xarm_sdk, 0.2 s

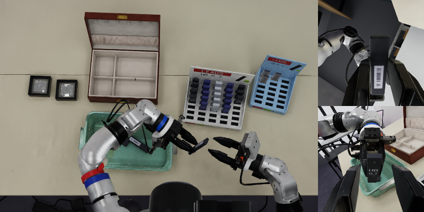R 226 -110 219, 39 92 -8, 84 -39 -38, 38. L 229 -56 178, -50 -81 -30, 84 -38 -38, 19. Camera 1 35 1367, 28 1 -96, 3 -100 0
right.set_servo_cartesian([225.8, -110.4, 218.9, -102.3, -67.2, -11.5])
right.set_gripper_position(402)
left.set_servo_cartesian([229.4, -55.8, 178.2, -128.2, 61.1, 114.0])
left.set_gripper_position(202)

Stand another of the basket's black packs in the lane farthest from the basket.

right.set_servo_cartesian([225.1, -110.1, 219.3, -101.3, -66.7, -12.6])
right.set_gripper_position(403)
left.set_servo_cartesian([232.0, -55.5, 182.0, -129.7, 61.9, 112.3])
left.set_gripper_position(69)
